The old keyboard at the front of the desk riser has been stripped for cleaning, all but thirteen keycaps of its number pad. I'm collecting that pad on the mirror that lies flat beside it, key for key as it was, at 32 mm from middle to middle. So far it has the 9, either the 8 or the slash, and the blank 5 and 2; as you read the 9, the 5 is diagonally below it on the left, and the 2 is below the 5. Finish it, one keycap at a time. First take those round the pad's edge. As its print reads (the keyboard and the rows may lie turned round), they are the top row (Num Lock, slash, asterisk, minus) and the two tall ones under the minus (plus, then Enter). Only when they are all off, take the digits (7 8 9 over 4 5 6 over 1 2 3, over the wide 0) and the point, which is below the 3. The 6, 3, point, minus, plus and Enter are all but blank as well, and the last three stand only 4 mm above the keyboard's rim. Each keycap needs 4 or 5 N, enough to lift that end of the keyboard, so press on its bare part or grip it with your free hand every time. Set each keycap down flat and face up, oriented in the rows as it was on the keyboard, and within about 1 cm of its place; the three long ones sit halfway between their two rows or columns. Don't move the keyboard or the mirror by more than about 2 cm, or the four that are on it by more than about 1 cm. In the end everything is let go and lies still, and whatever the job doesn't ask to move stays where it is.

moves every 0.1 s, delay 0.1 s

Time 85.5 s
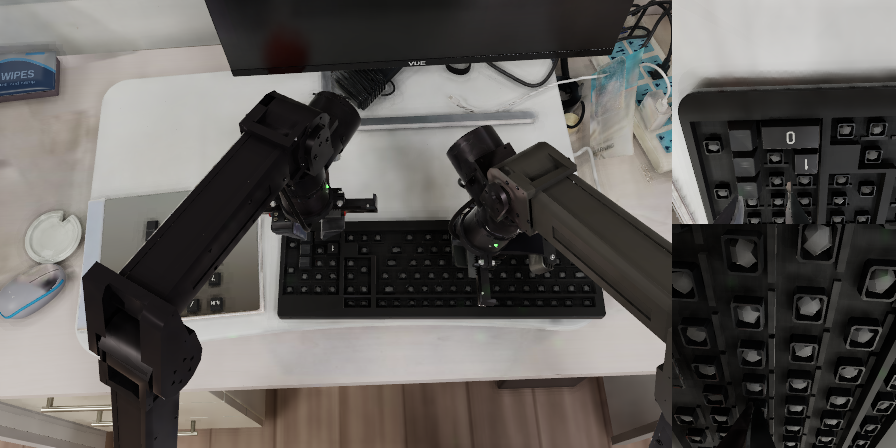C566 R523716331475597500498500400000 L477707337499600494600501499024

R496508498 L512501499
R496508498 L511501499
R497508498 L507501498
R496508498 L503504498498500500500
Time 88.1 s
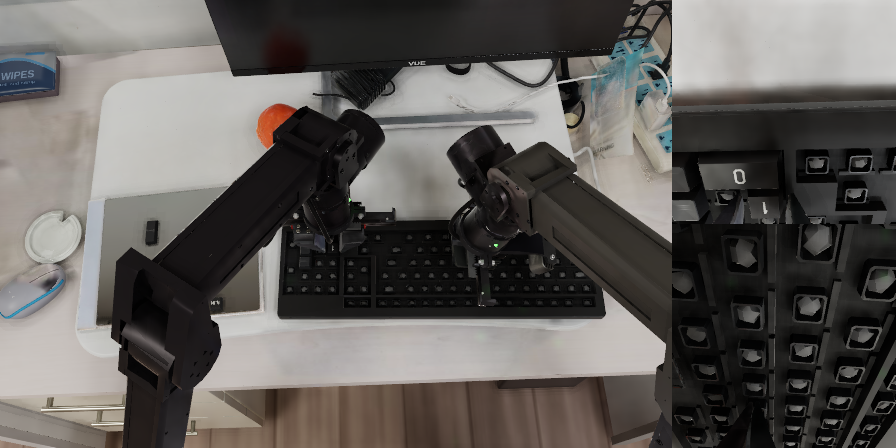C566 R523716331475597500498500400000 L481715335498600491600502498024

R497508498 L501502502
R497508498 L500503502
R497508498 L501503502501500499477
R496508498 L501502502501500499477
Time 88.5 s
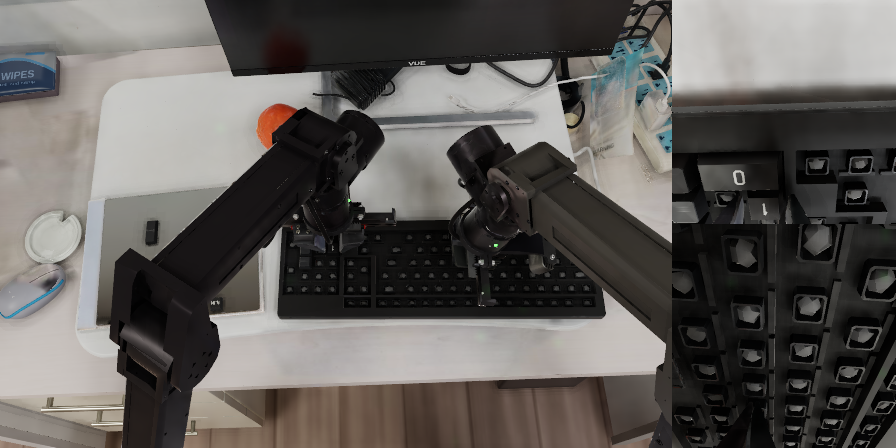C566 R523716331475597500498500400000 L481715335499600491600501498015

R496508498 L500502501501500500486
R497508498 L500502501501500500486
R497508498 L500502501500500500486
R496508498 L500498501
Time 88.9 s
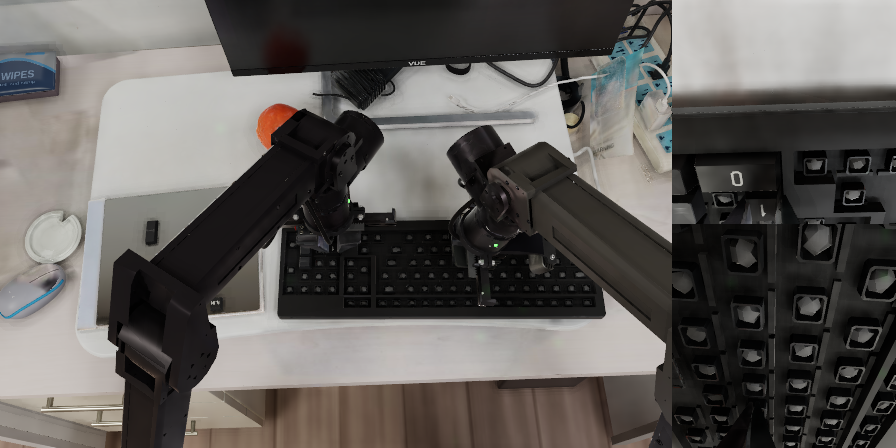C566 R523716331475597500498500400000 L481715335499600492600501498015

R496508498 L500495501
R497508498 L500490502
R496508498 L500486502
R496508498 L500478502
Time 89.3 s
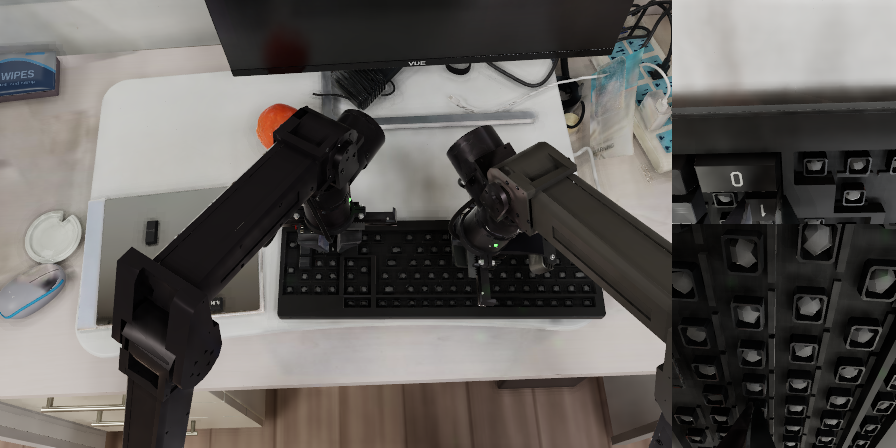C566 R523716331475597500498500400000 L481715335498599490600502498015

R497508498 L500472503
R496508498 L498481498
R496508498 L497492496
R497508498 L497497497
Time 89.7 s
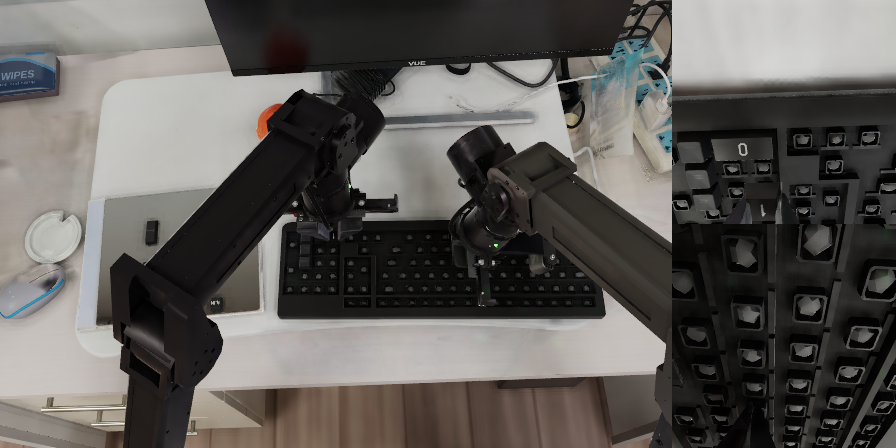C566 R523716331475597500498500400000 L482708337499600492600501498015

R497508498 L498497498
R496508498 L498497498
R496508498 L498497498
R497508498 L499497499
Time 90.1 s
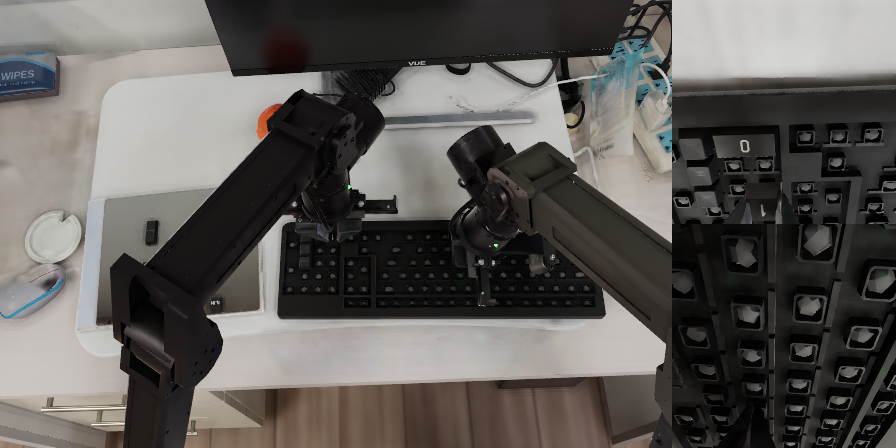C566 R523716331475597500498500400000 L482708336499600491600501498015

R497508498 L499497499
R496508498 L499498500
R496508498
R497508498
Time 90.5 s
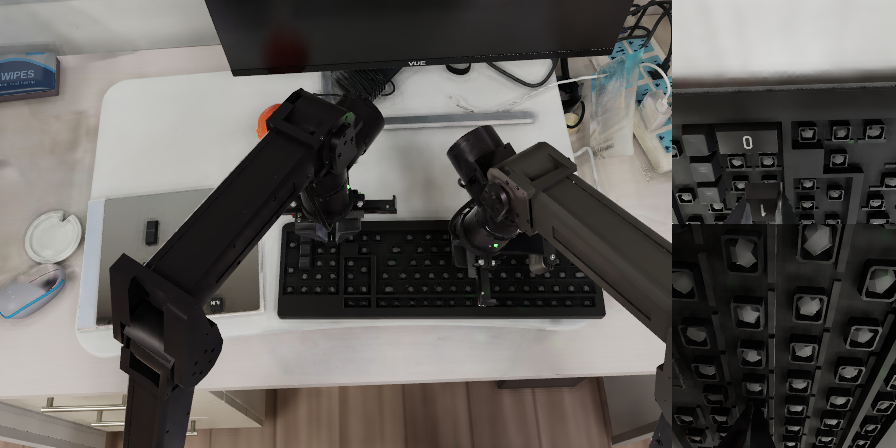C566 R523716331475597500498500400000 L481708336498600491600501499015

R497508498
R496508498
R496508498 L486497502501500500490
R497508498 L471494504502499500490
R497508498 L472495505503498500490
R496508498 L472498506
R496508498 L470502505
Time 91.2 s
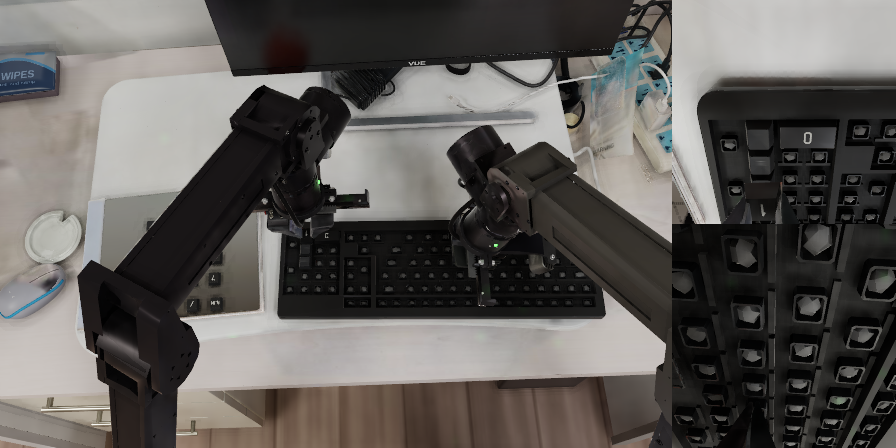C566 R523716331475597500498500400000 L472706337499600493600501501015

R497508498 L463502507502500500490
R497508498 L462502507
R496508498 L463503507502500500490
R497508498 L464504507
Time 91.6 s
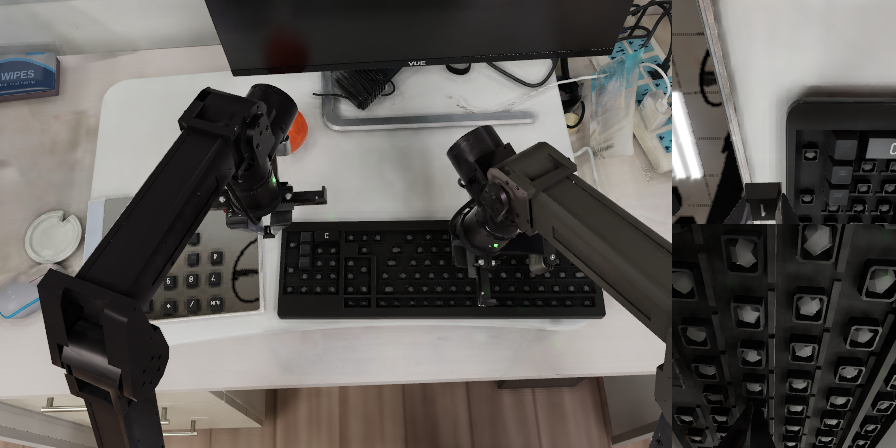C566 R523716331475597500498500400000 L457707339500600494600501503015

R496508498 L464507507502500500490
R496508498 L463509506
R497508498 L469509506503501500490
R497508498 L478512505
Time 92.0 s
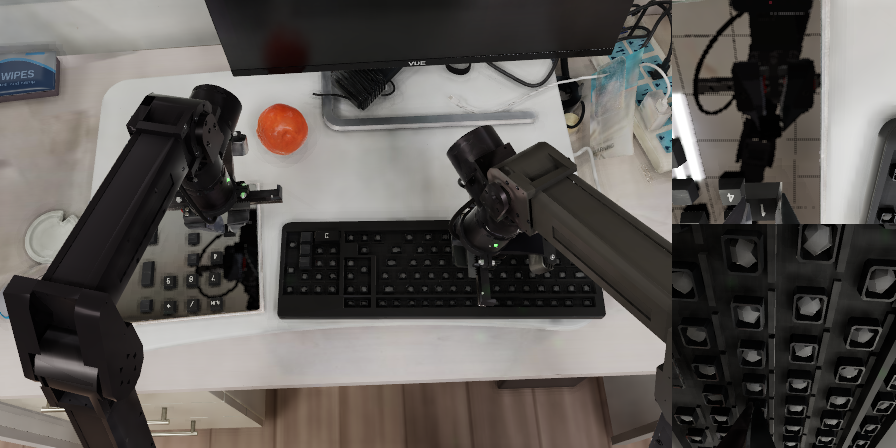C566 R523716331475597500498500400000 L442710342500600496600500505015

R496508498 L485516504503500500490
R496508498 L492516503
R496508498 L497513504
R496508498 L500509503
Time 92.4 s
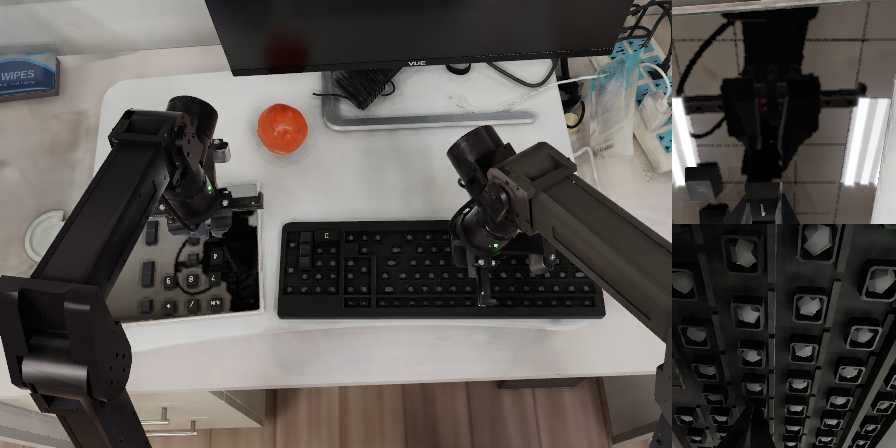C566 R523716331475597500498500400000 L439715342500600497600500505015

R497508498 L500508502
R497508498 L500507501
R496508498 L500505501
R496508498 L500504501500501501514
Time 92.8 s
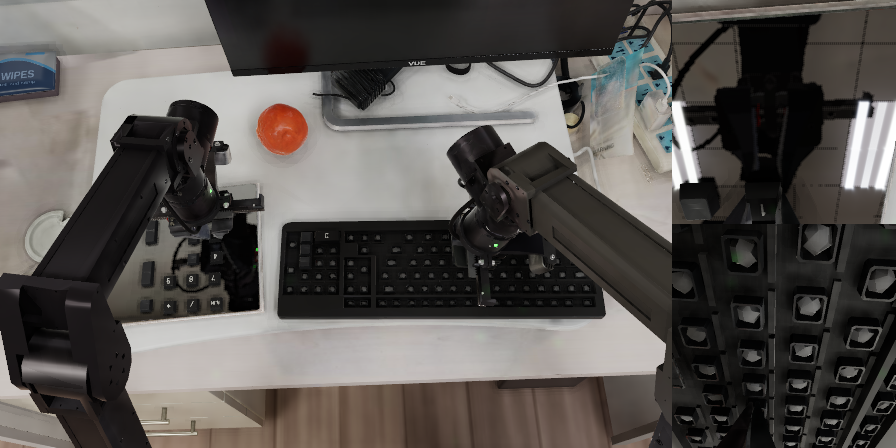C566 R523716331475597500498500400000 L439716342500600498600500505015

R497508498 L500503501500501501508
R497508498 L500503501500501501505
R496508498 L499503501
R496508498 L499503501
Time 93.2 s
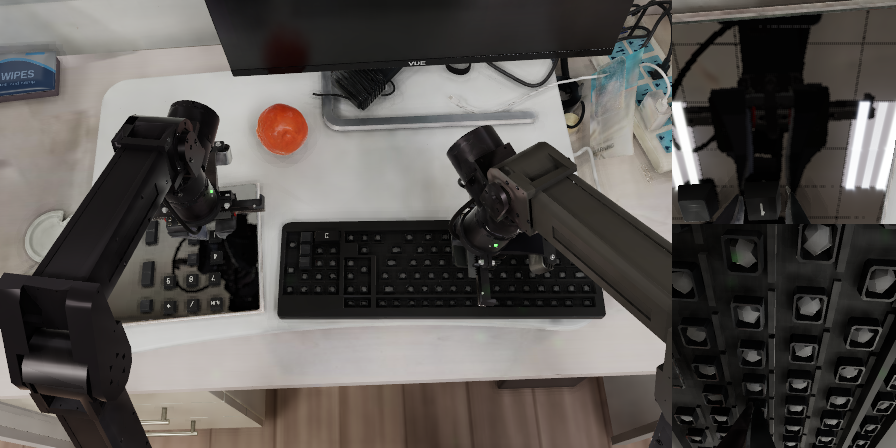C566 R523716331475597500498500400000 L439716342500600498600500505024

R497508498 L500503500
R497508498 L500495500
R496508498 L500486500
R496508498 L514478495498501500500
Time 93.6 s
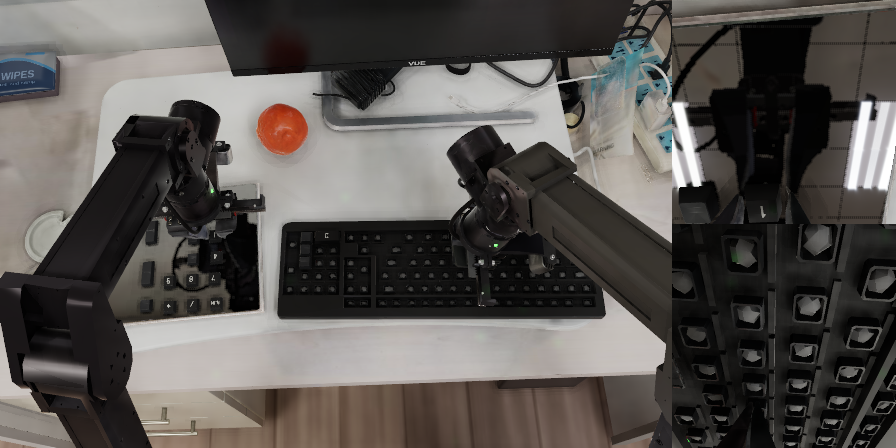C566 R523716331475597500498500400000 L440714343499600498600501504024

R497508498 L529475489497502500500
R497508498 L538481486497502499500
R496508498 L536488485
R496508498 L532491487498499499500
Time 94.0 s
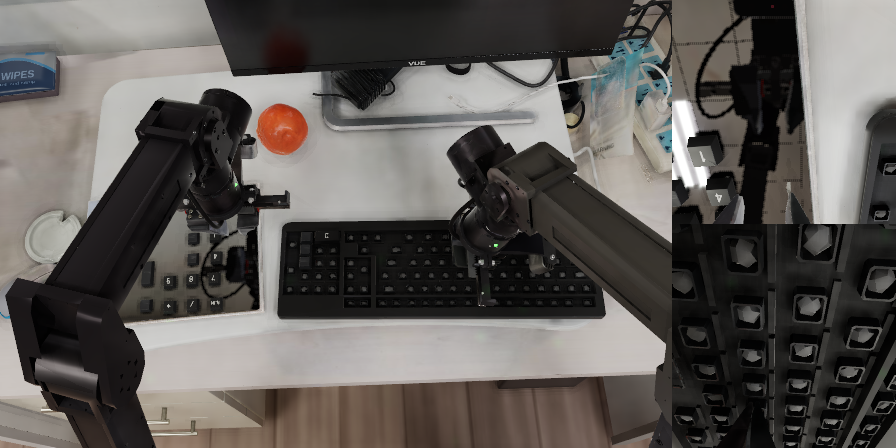C566 R523716331475597500498500400000 L451708339499600496600501500024

R497508498 L533492488
R497508498 L533494488498499500500
R496508498 L530497489
R496508498 L520499491498499500500
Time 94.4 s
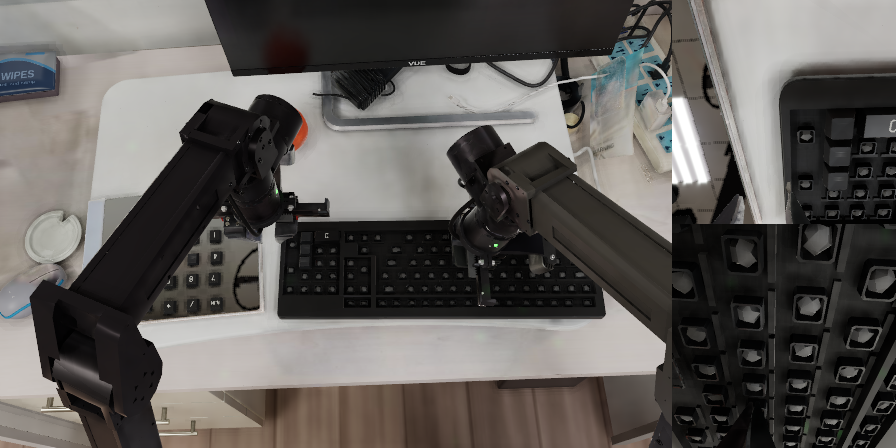C566 R523716331475597500498500400000 L465706334498600494600502499024

R497508498 L515500493
R497508498 L514502494498500499500
R496508498 L514502495
R496508498 L512502496
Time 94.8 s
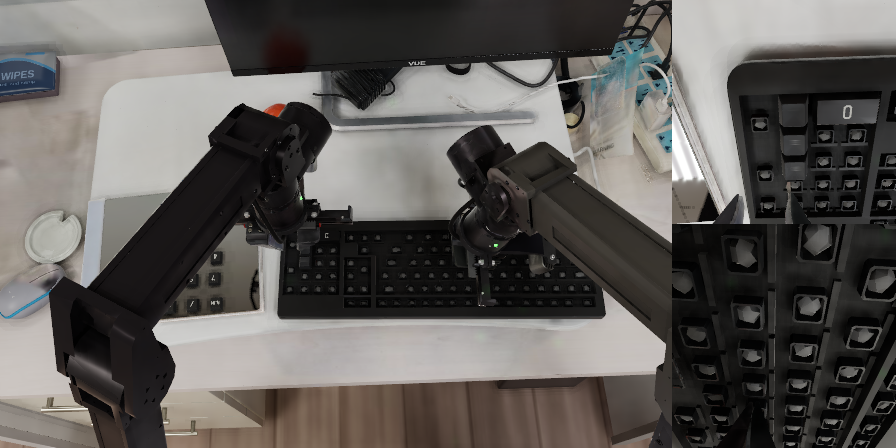C566 R523716331475597500498500400000 L469707333498600493600502498024

R497508498 L510501496
R497508498 L507501497499500499500
R496508498 L504503498
R497508498 L502506499
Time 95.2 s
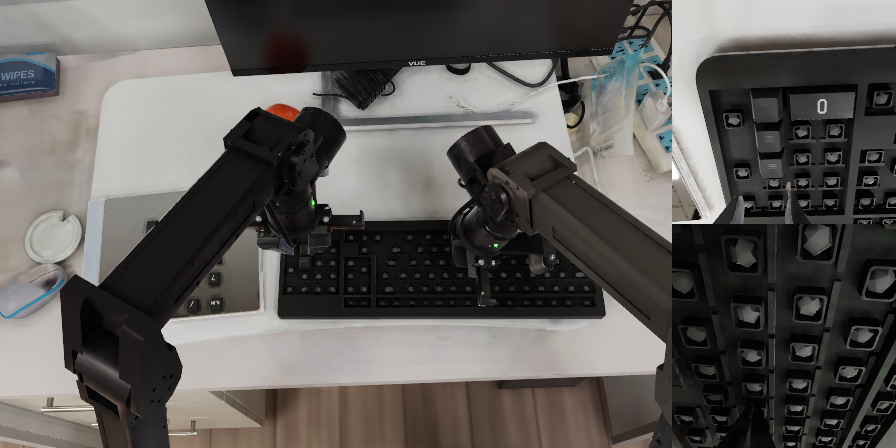C566 R523716331475597500498500400000 L471707332498600493600501497024

R497508498 L502507499
R496508498 L502506499
R497508499 L502503499
R497508498
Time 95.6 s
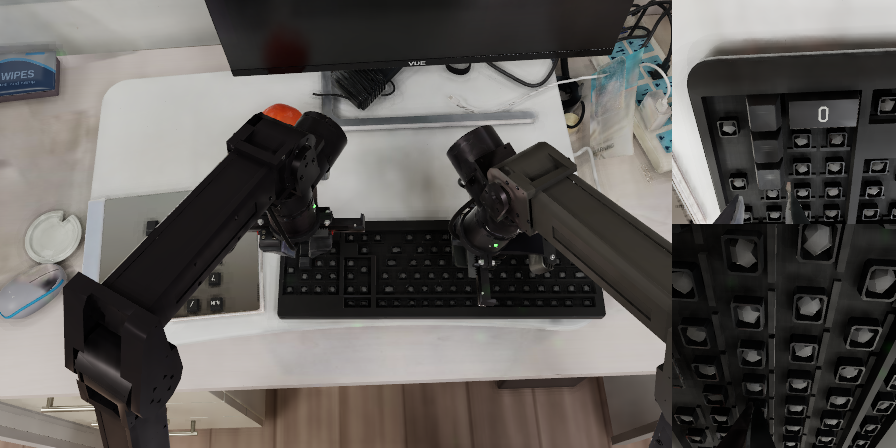C566 R523716331475597500498500400000 L472710332498600493600501497024

R496508498
R496508498
R497508498
R497508498
R496508498
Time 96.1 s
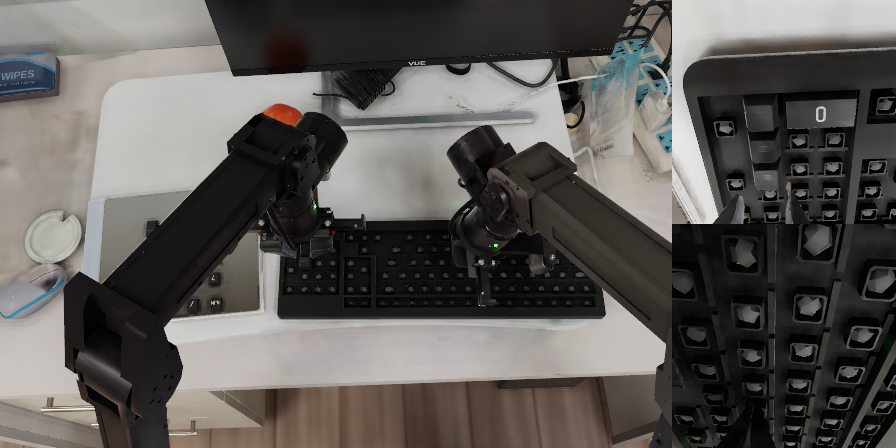C566 R523716331475597500498500400000 L472710331499600493600501497024

R496508498
R496508498
R497508498
R497508498
R496508498
R496508498
R497508498 L500505500
R497508498 L499511500
R497508498 L500512500
R497508498 L500510501
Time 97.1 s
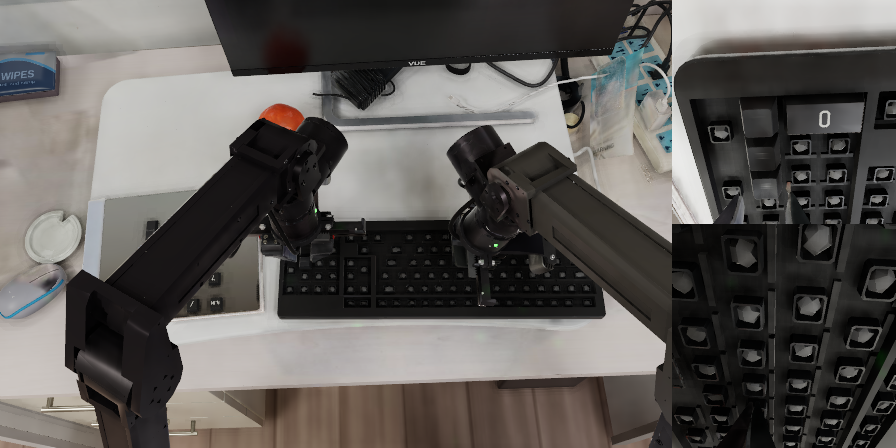C566 R523716331475597500498500400000 L472713331499600492600501498024

R497508498 L500508502
R496508498 L500506501
R496508498 L500504501
R497508498 L500503501
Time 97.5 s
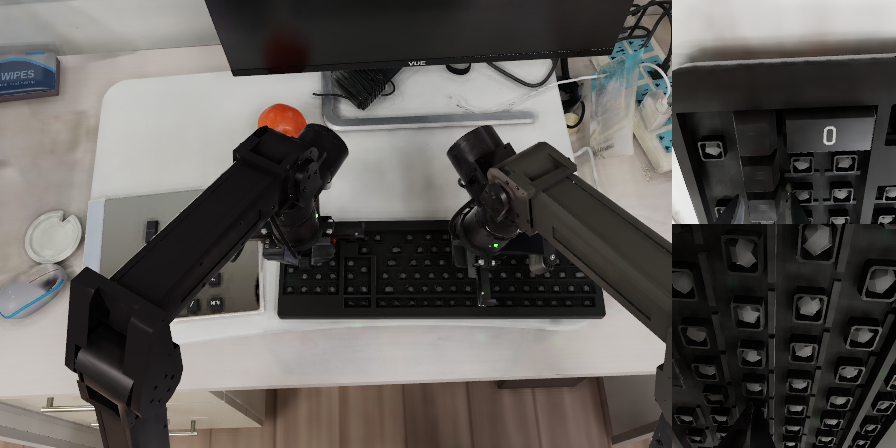C566 R523716331475597500498500400000 L472715331499600492600501498024

R497508498 L500501501500500500477
R496508498 L500501501500500500477
R496508498 L500501501500500500484
R497508498 L500501501500500500484
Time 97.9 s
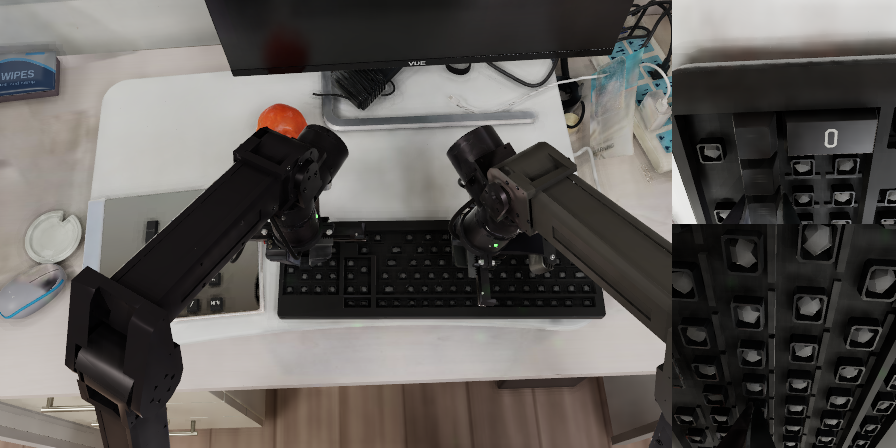C566 R523716331475597500498500400000 L472715331499600492600501498017

R497508498 L500501501500500500484
R496508498 L500497501
R496508498 L500494501
R497508498 L500489502
R496508498 L500485502
R496508498 L500479502
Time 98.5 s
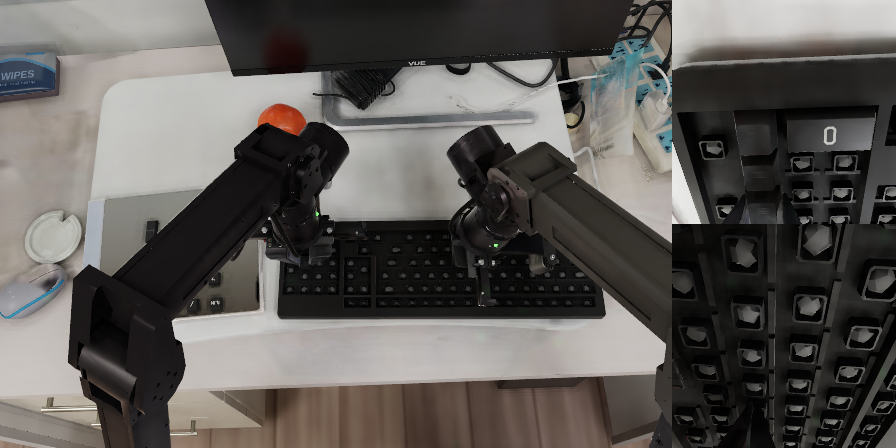C566 R523716331475597500498500400000 L472713332499600492600501498017

R497508498 L499477500
R497508498 L498484499
R496508498 L498492498
R496508498 L498497498
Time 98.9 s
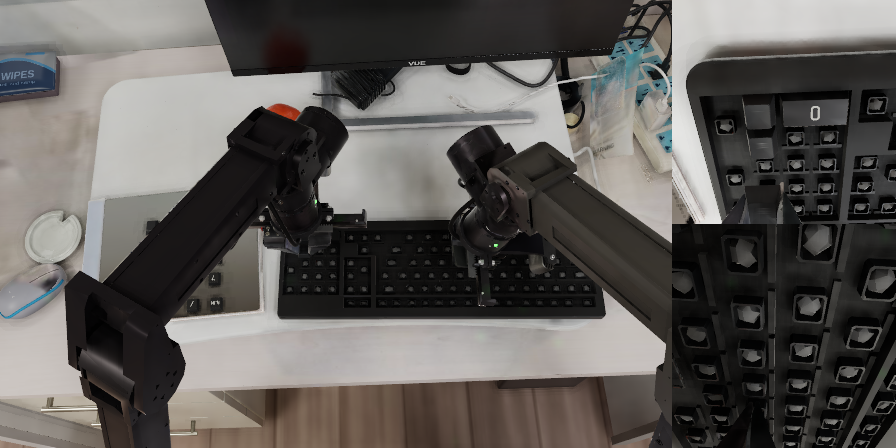C566 R523716331475597500498500400000 L472708332499600492600501498017

R497508498 L499497499
R497508498 L499497499
R496508498 L499497499
R496508498 L499497499
R496508498 L499498500
R497508498 L500498500
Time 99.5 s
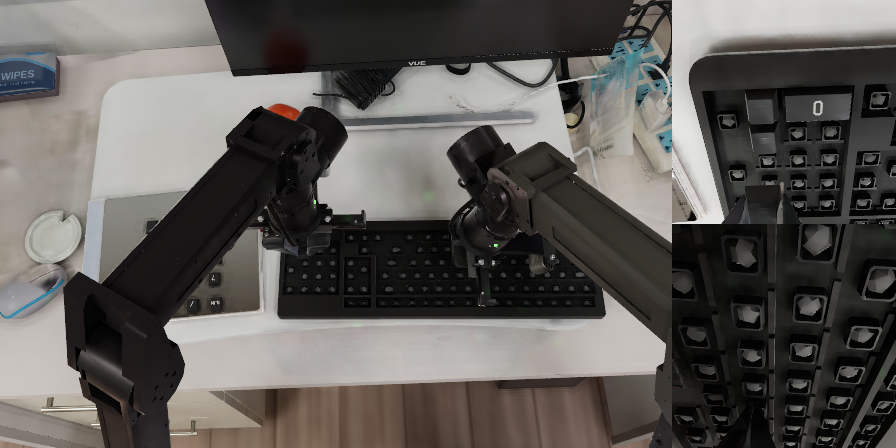C566 R523716331475597500498500400000 L472707332499600492600501498017

R497508498
R496508498
R497508498
R497508498
R496508498 L485498500501499500490
R496508498 L470496501
R497508498 L469496503502498500490
R497508498 L469500503
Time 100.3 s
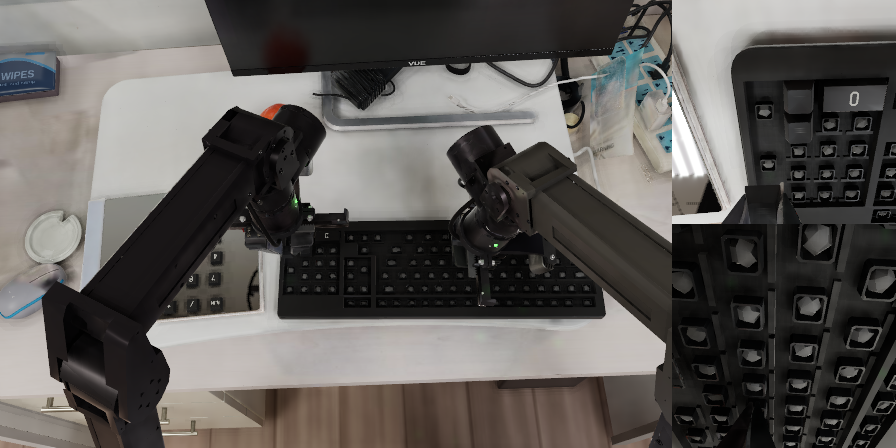C566 R523716331475597500498500400000 L464705332500600493600500501017

R497508498 L467502502
R497508498 L462502503501500501490
R496508498 L474502502
R497508498 L474503502501500500490
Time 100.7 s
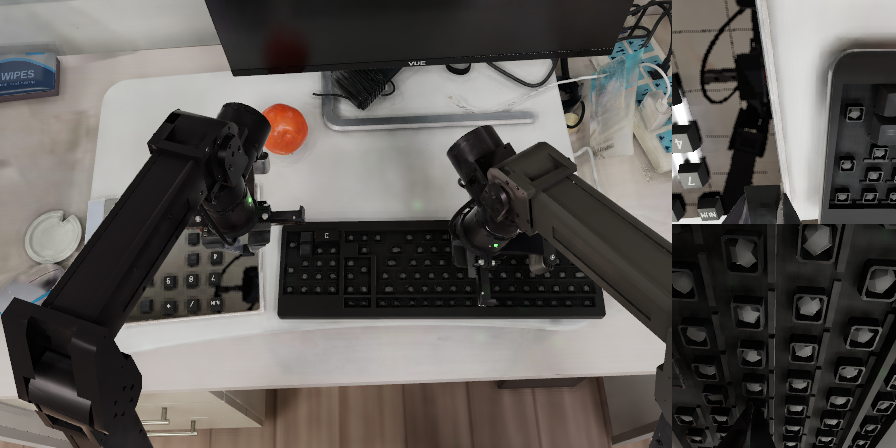C566 R523716331475597500498500400000 L451705332499600494600501502017

R497508498 L469505502
R496508498 L462505503502500500490
R496508498 L475504502
R497508498 L475505502
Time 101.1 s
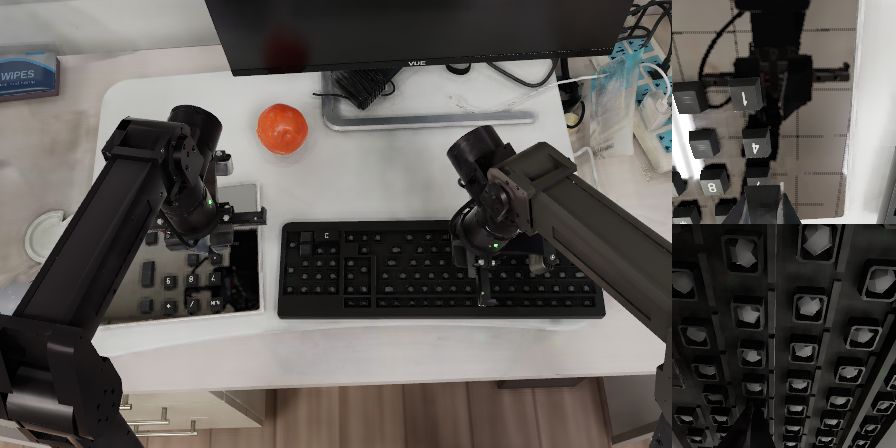C566 R523716331475597500498500400000 L440706333500600495600500503017

R497508498 L469508502501500500490
R496508498 L462509503
R496508498 L477506503
R497508498 L482510502502501501490
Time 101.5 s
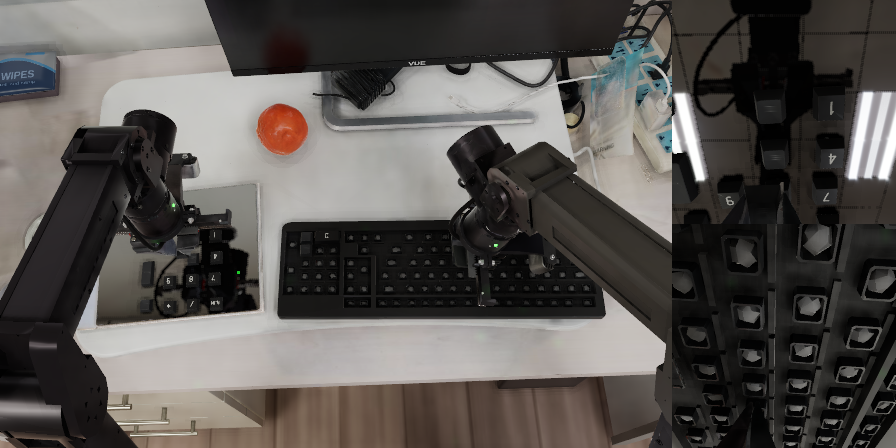C566 R523716331475597500498500400000 L428708334500600496600500505017

R497508498 L481517501502500500490
R496508498 L485518502
R496508498 L494516503
R496508498 L500513502
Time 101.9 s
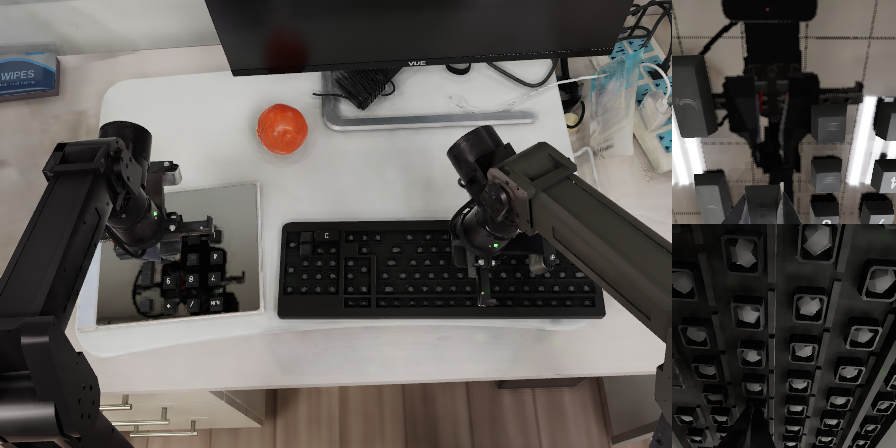C566 R523716331475597500498500400000 L423714333500600498600500505017

R497508498 L500511502
R497508498 L500508502
R496508498 L500507501
R496508498 L501506500499500500514
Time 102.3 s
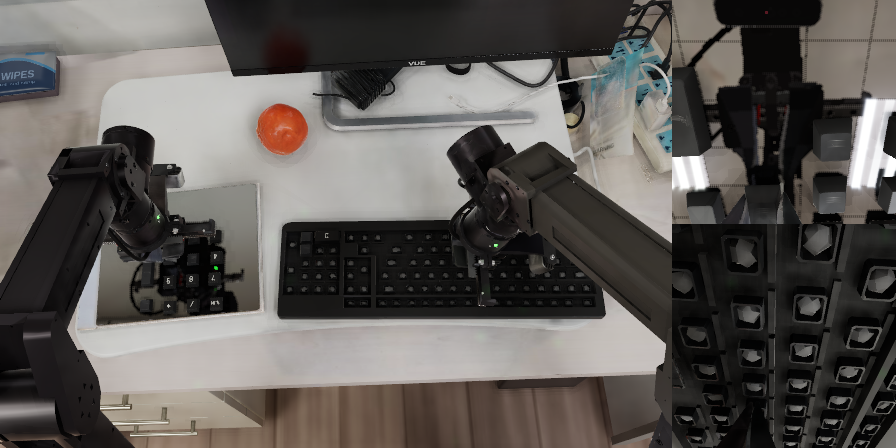C566 R523716331475597500498500400000 L423716334500600498600500505017

R496508498 L501505500499500500507
R497508498 L500504500
R496508498 L500504500
R496508498 L500504500
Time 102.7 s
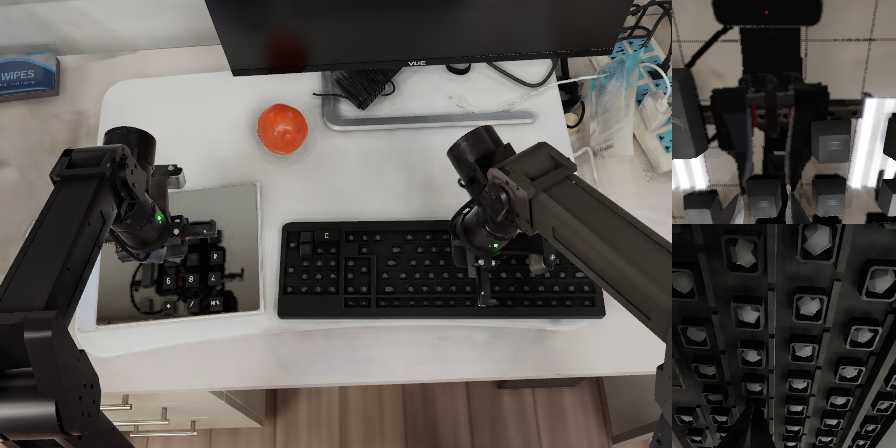C566 R523716331475597500498500400000 L424716334500600498600500505024

R497508498 L500503500
R497508498
R496508498 L500493500
R496508498 L500484500
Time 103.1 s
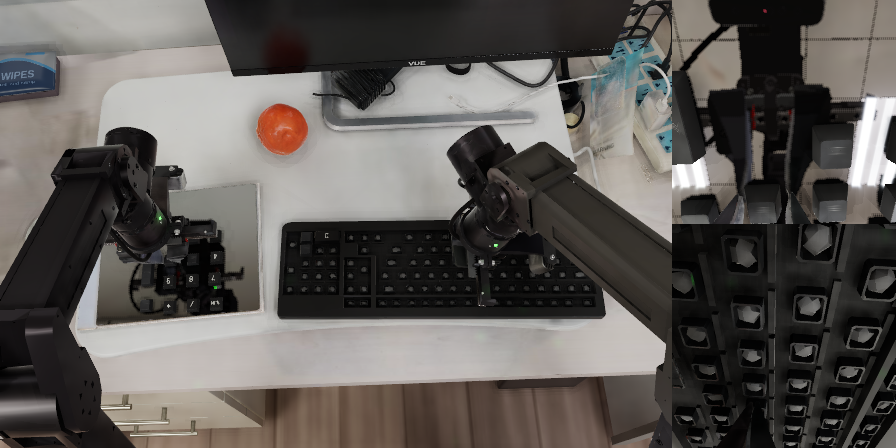C566 R523716331475597500498500400000 L424716334500600498600500505024

R497508498 L513480501499501500500
R497508498 L527481500
R496508498 L529485499498502500500
R496508498 L530490499
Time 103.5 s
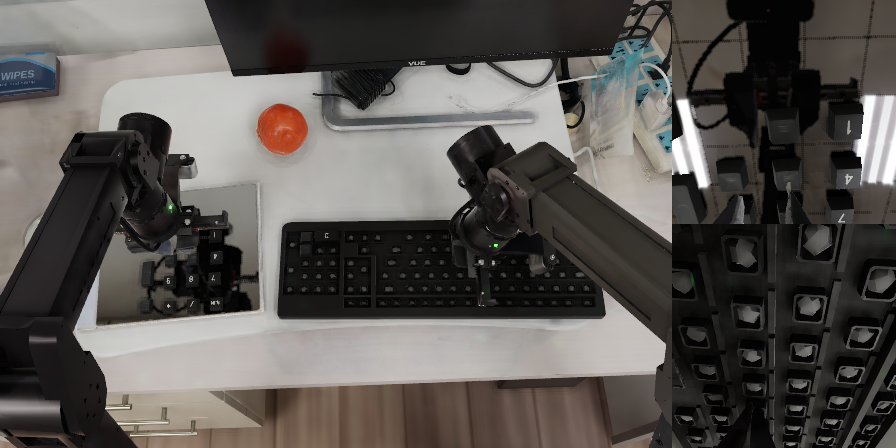C566 R523716331475597500498500400000 L432709335500600497600500501024

R497508498 L533493500
R496508498 L536493501498500500500
R496508498 L535494502
R497508498 L536496501
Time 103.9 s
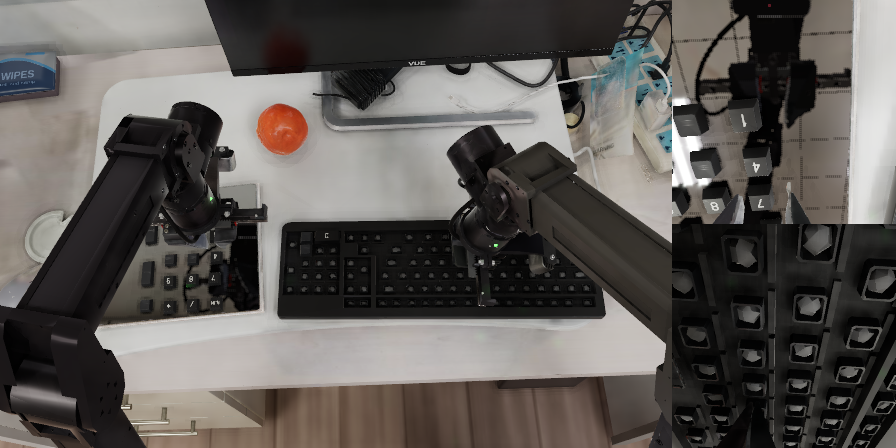C566 R523716331475597500498500400000 L445707336500600496600500500024

R497508498 L536496500498499501500
R497508498 L536497501
R497508498 L534498501498500501500
R497508498 L530499500
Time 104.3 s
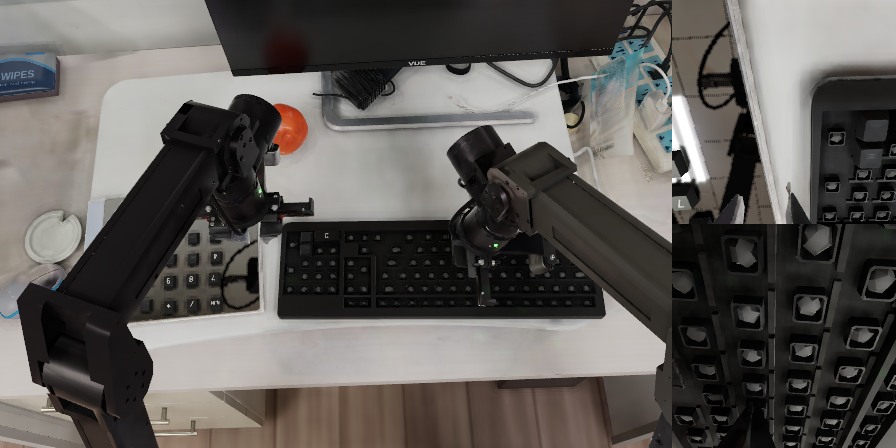C566 R523716331475597500498500400000 L460707336500600494600500499024

R497508498 L520498500
R496508498 L516500500
R496508498 L515501500499500500500
R497508498 L515502500
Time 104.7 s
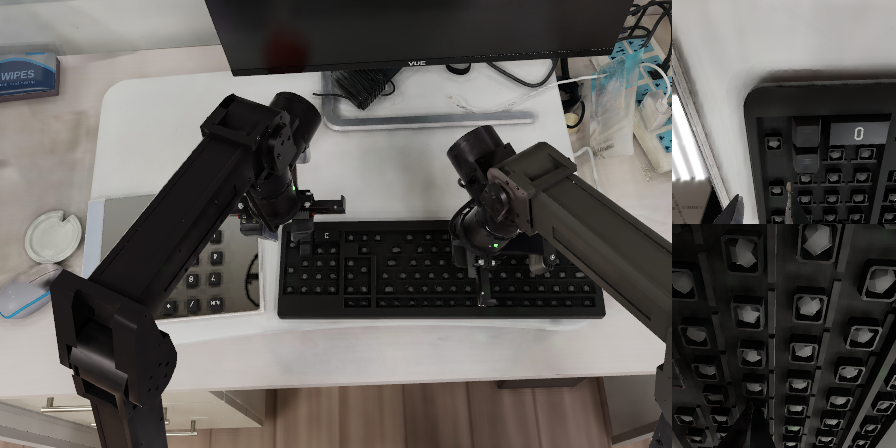C566 R523716331475597500498500400000 L468707337499600493600501499024

R497508498 L512501500
R496508498 L509500499
R496508498 L507500499499500500500
R497508498 L504502499
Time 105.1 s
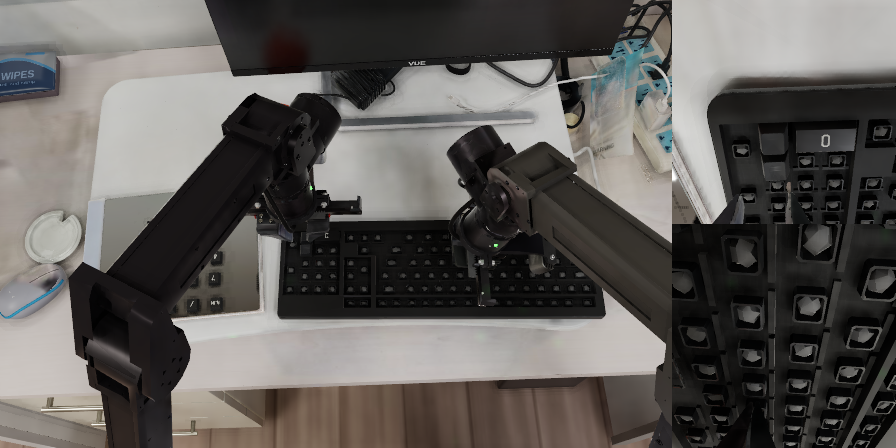C566 R523716331475597500498500400000 L472708337499600493600501498024

R497508498 L502505499
R496508498 L501507499
R496508498 L501507499
R497508498 L501503499
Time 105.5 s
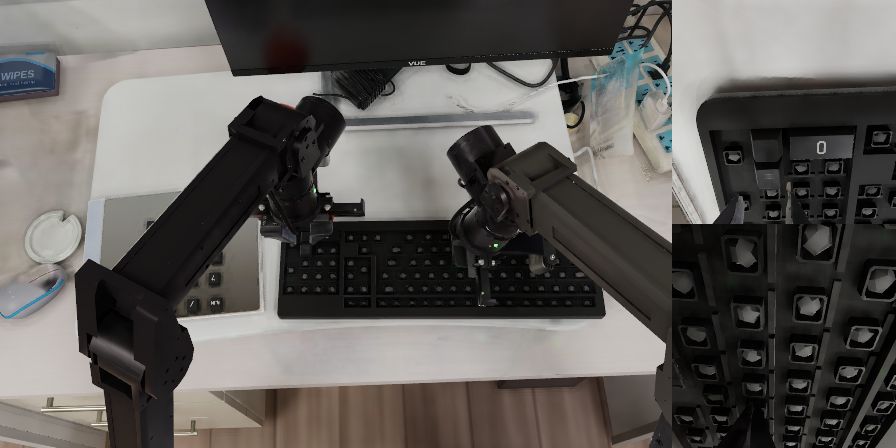C566 R523716331475597500498500400000 L472710336499600492600501498024

R497508498
R496508498
R497508498
R497508498
R496508498
R496508498
R497508498
R497508498
R496508498
R497508498
R497508498
R496508498
R497508498 L500504500
R497508498 L500509500
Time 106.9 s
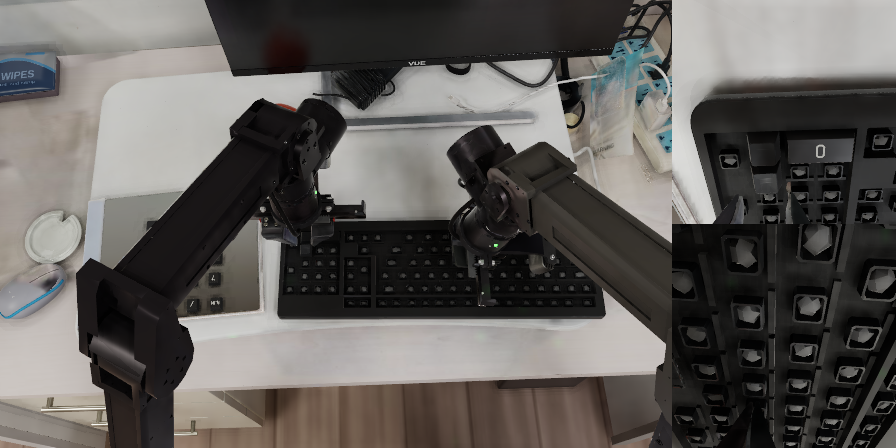C566 R523716331475597500498500400000 L472711336499600492600501498024

R496508498 L500511500
R497508498 L500510501
R496508498 L500508501
R496508498 L501506501
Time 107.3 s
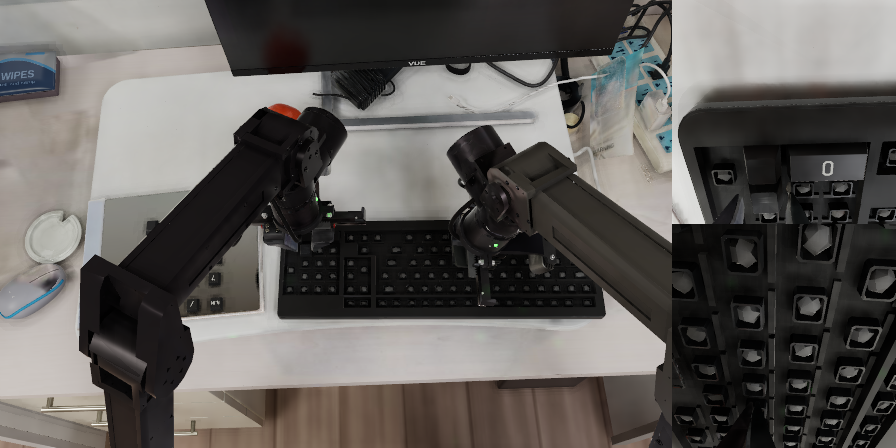C566 R523716331475597500498500400000 L472715336499600492600501498024

R497508498 L500504501
R497508498 L500502501
R496508498 L501500502500500500477
R496508498 L501500501500500500477
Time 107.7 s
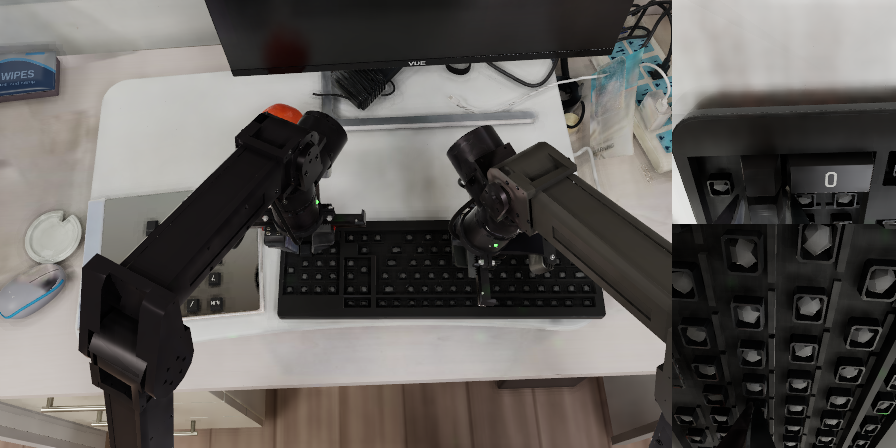C566 R523716331475597500498500400000 L472716336499600492600501498017

R497508498 L500500501500500500484
R497508498 L500500501500500500484
R496508498 L500501501500500500484
R496508498 L500497502
R496508498 L500493502
R497508498 L500489502
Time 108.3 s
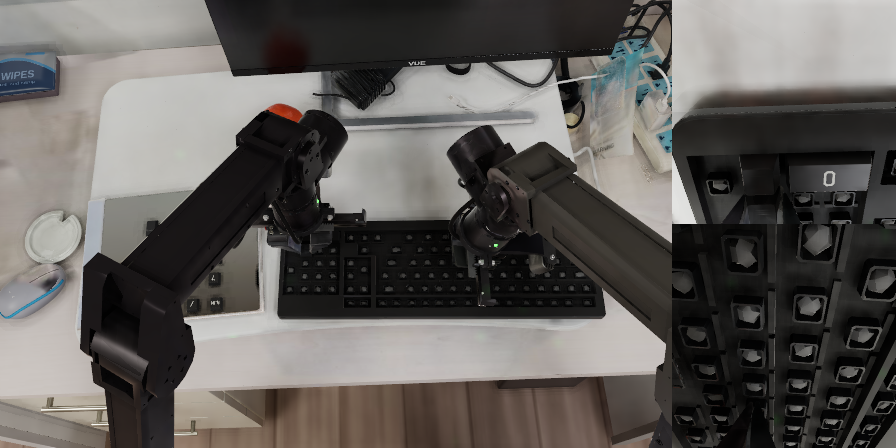C566 R523716331475597500498500400000 L472715336498600491600501498017

R496508498 L500486502
R496508498 L499483501
R497508498 L498480499
R497508498 L498487498
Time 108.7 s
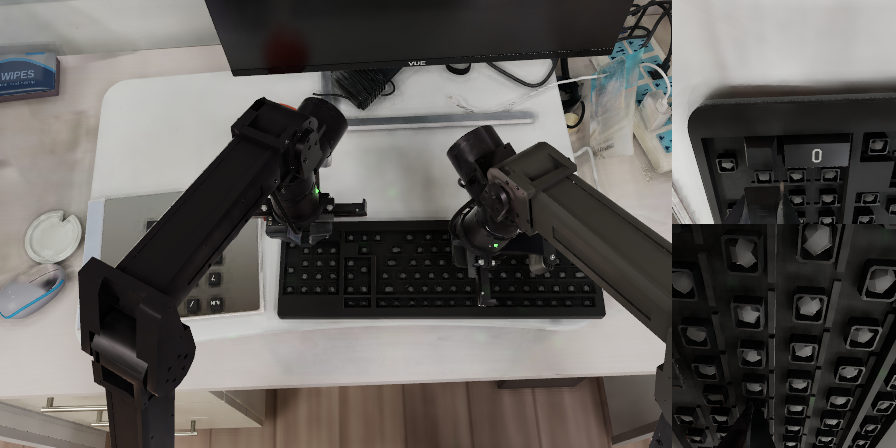C566 R523716331475597500498500400000 L473708337500600493600500498017

R496508498 L498496497
R496508498 L498500498
R497508498
R497508498
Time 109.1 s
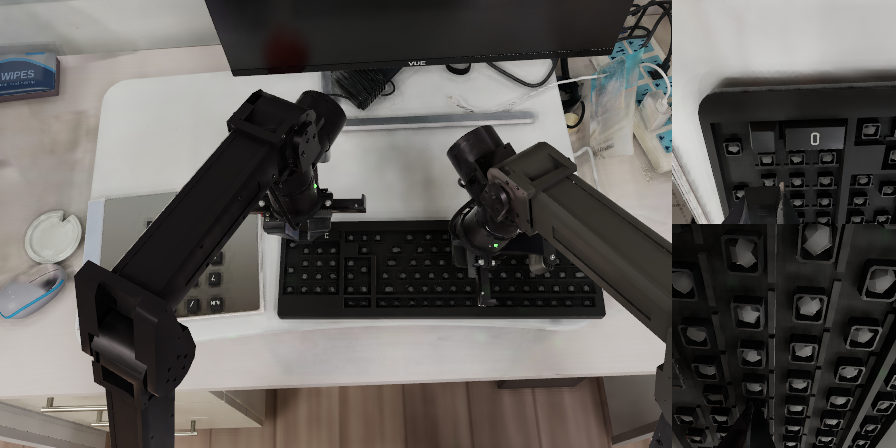C566 R523716331475597500498500400000 L472707337499600492600501498017

R496508498
R496508498
R497508498
R496508498
R496508498
R497508498
R496508498
R496508498
R497508498 L485498501501500500490
R497508498 L471496503502499500490
R496508498 L469494504503498500490
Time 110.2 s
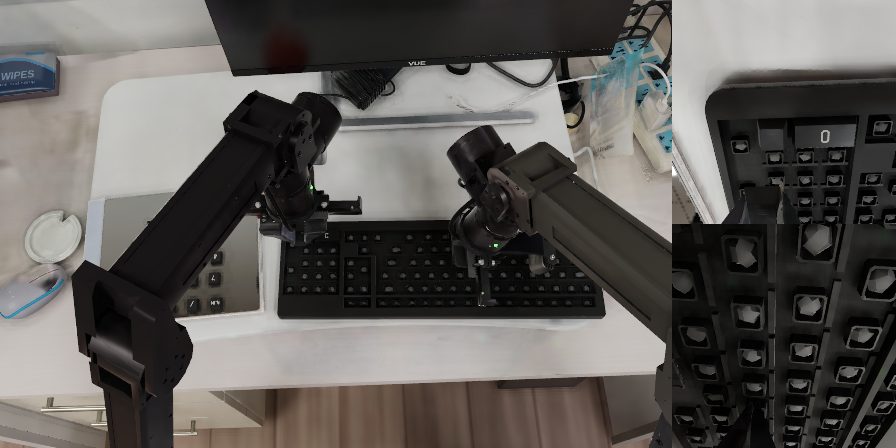C566 R523716331475597500498500400000 L467707336499600491600501499017

R497508498 L469495505503499500490
R497508498 L467498504
R496508498 L462499505502500500490
R496508498 L474499504
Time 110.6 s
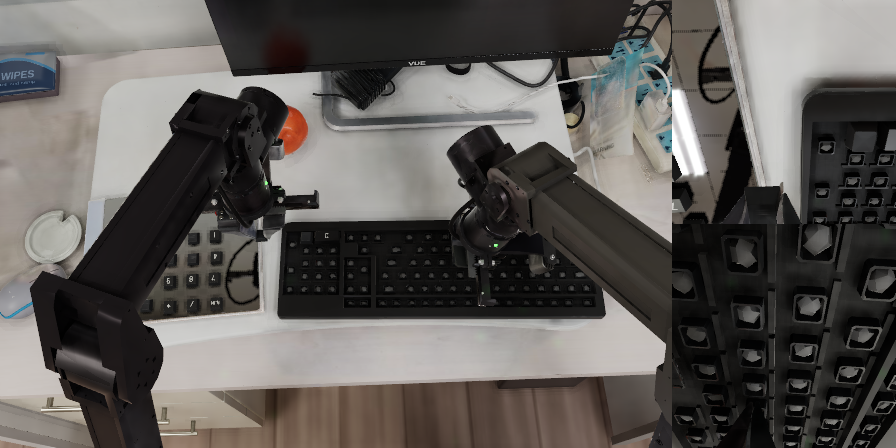C566 R523716331475597500498500400000 L454707338500600492600501502017

R497508498 L475500504503501500490
R497508498 L470501503503501500490
R496508498 L462501505
R496508498 L474500504
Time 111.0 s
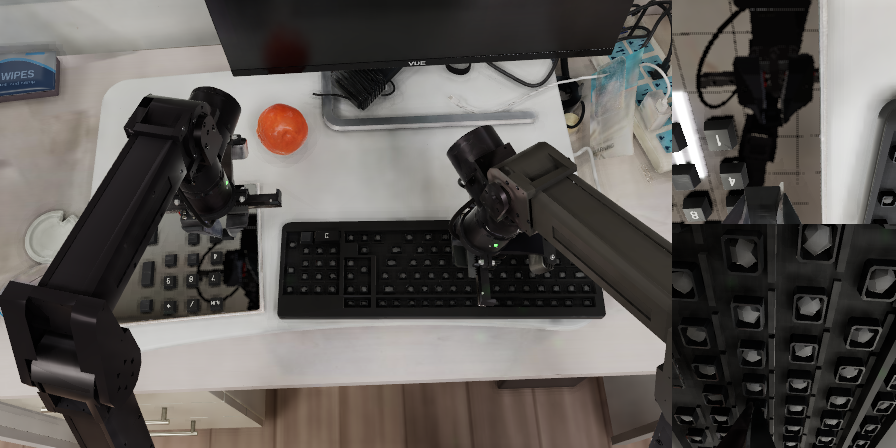C566 R523716331475597500498500400000 L442707339500600494600500504017

R497508498 L475502504
R497508498 L471504504502501500490
R496508498 L463505504
R496508498 L476503503
